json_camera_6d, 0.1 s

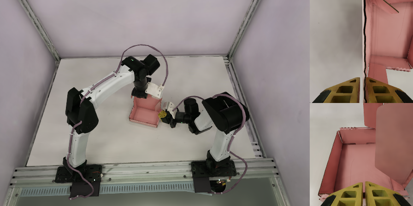R 27 67 957, -90 -5 44, 29 -81 51, 0. L -56 -44 895, 5 34 94, -27 91 -32, 3. Camera 900, 1 -53 -85
{"right": {"position": [0.027, 0.067, 0.957], "rotation": [-0.327, -0.584, -0.743, 0.292, -0.810, 0.509], "gripper": 0.000}, "left": {"position": [-0.056, -0.044, 0.895], "rotation": [0.962, 0.237, -0.136, -0.269, 0.909, -0.318], "gripper": 0.003}}

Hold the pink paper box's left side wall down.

{"right": {"position": [0.028, 0.061, 0.946], "rotation": [-0.331, -0.596, -0.732, 0.290, -0.802, 0.522], "gripper": 0.000}, "left": {"position": [-0.056, -0.045, 0.895], "rotation": [0.962, 0.233, -0.140, -0.267, 0.910, -0.316], "gripper": 0.026}}
